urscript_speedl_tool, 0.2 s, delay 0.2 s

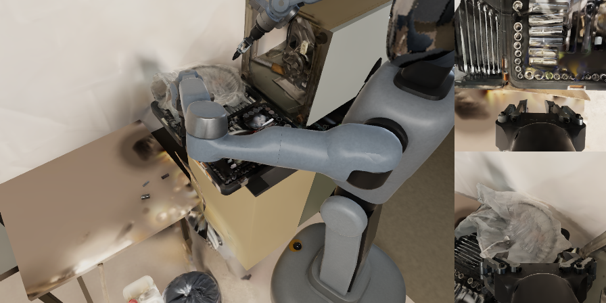R 43 717 1174, -48 84 26, 50 1 87, 103. L -163 911 821, -14 99 -3, 58 5 -82, 35. Camera 941, 0 75 66, 100 1 0

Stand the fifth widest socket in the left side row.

speedl(in_tool([0.000, 0.000, 0.000, 0.00, 0.00, 0.00]), a=5) # right
rq_move(0) # right
speedl(in_tool([-0.044, -0.009, 0.083, -0.03, -0.25, 0.01]), a=5) # left
rq_move(169) # left
